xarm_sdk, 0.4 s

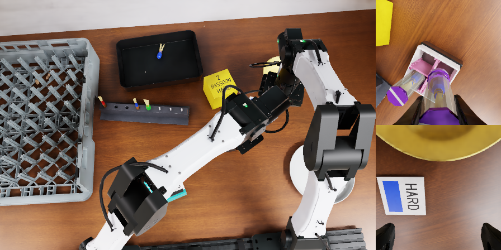R 405 -273 72, 0 0 -100, -36 -93 0, 73. L 289 -128 141, 27 -6 -96, -83 -52 -20, 26. Camera 21 11 915, 36 -2 -93, -8 -100 -1
right.set_servo_cartesian([404.9, -273.3, 71.7, -179.8, -0.2, -20.9])
right.set_gripper_position(663)
left.set_servo_cartesian([288.6, -128.2, 140.9, -168.3, -10.7, -59.8])
left.set_gripper_position(235)

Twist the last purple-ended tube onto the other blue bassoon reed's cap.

right.set_servo_cartesian([405.8, -273.9, 71.8, -179.9, -0.3, -20.9])
right.set_gripper_position(676)
left.set_servo_cartesian([288.6, -129.7, 131.5, -168.5, -10.8, -59.8])
left.set_gripper_position(0)
